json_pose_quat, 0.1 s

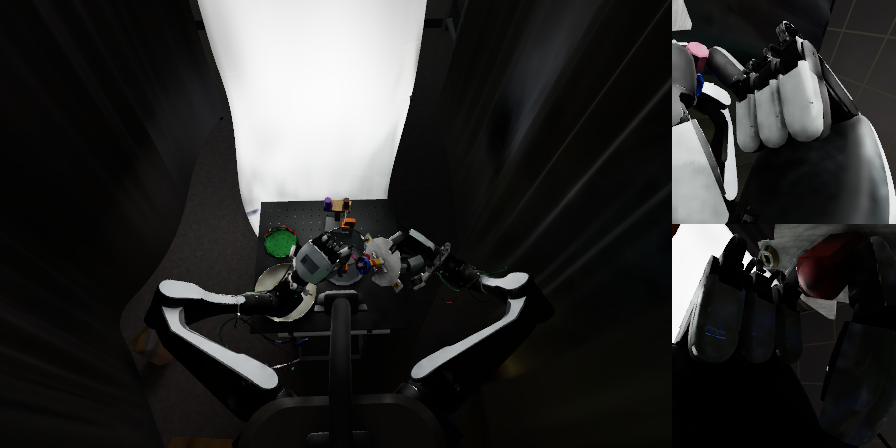R 354 -138 217, -40 79 46, -90 -43 -5, 26, tips 39 97 69, 43 48 76, 23 76 1, 39 72 -12, 53 71 -25. L 355 -29 267, 9 -95 -30, 18 -28 94, 10, tips 34 -90 73, 36 -57 80, 15 -76 10, 30 -76 -4, 44 -76 -15. Camera -127 35 1157, 54 -3 -84, -4 -100 1
{"right": {"position": [0.354, -0.138, 0.217], "rotation": [0.466, -0.450, 0.262, 0.715], "gripper": 0.026, "thumb": [0.039, 0.097, 0.069], "index": [0.043, 0.048, 0.076], "middle": [0.023, 0.076, 0.001], "ring": [0.039, 0.072, -0.012], "little": [0.053, 0.071, -0.025]}, "left": {"position": [0.355, -0.029, 0.267], "rotation": [0.593, 0.799, 0.102, -0.017], "gripper": 0.010, "thumb": [0.034, -0.090, 0.073], "index": [0.036, -0.057, 0.080], "middle": [0.015, -0.076, 0.010], "ring": [0.030, -0.076, -0.004], "little": [0.044, -0.076, -0.015]}}

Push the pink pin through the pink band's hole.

{"right": {"position": [0.354, -0.138, 0.216], "rotation": [0.466, -0.451, 0.262, 0.715], "gripper": 0.000, "thumb": [0.040, 0.097, 0.068]}, "left": {"position": [0.350, -0.032, 0.266], "rotation": [0.594, 0.798, 0.100, -0.027], "gripper": 0.000, "thumb": [0.034, -0.091, 0.074], "ring": [0.031, -0.076, -0.004]}}
